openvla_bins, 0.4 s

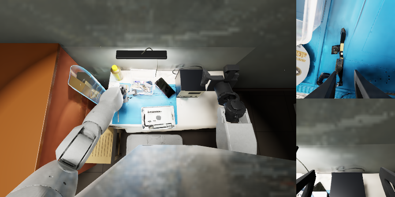R 294 -122 643, -2 -80 60, 100 -1 2, 89. L -179 6 1078, -2 26 97, 25 93 -25, 25. Base. Head 0 75. Camera 1072, 0 -26 -97

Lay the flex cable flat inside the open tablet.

128 128 128 128 128 128 253 129 126 132 129 128 128 74 128 128 128 128 128
